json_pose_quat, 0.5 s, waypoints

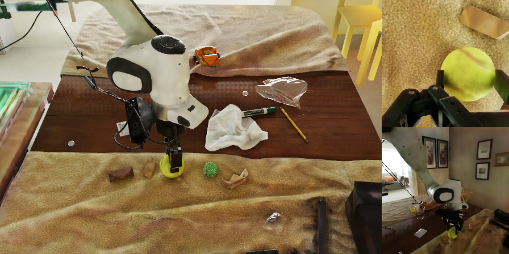R 575 -87 54, 0 0 -100, -26 96 0, 61. Camera 661 -840 834, -4 75 -66, 100 5 0
{"arm": {"position": [0.575, -0.087, 0.054], "rotation": [0.001, 0.134, -0.991, 0.000], "gripper": 0.061}}

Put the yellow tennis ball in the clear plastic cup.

{"arm": {"position": [0.571, -0.060, 0.115], "rotation": [-0.001, 0.137, -0.991, 0.000], "gripper": 0.019}}
